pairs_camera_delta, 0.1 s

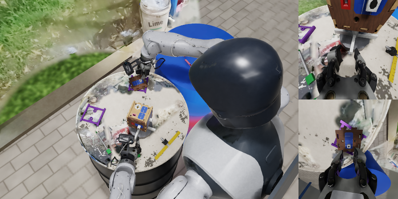R -43 -130 1389, -24 59 77, -37 -79 49, 32. L -78 192 1236, 12 -62 77, 99 11 -6, 36. Camera 1192, 0 -52 -86

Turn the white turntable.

R: position x=+0 y=+0 z=+0 rotation rx=+0.0 ry=-0.1 rz=-0.1 grip=+1 | L: position x=+0 y=+0 z=+0 grip=+1
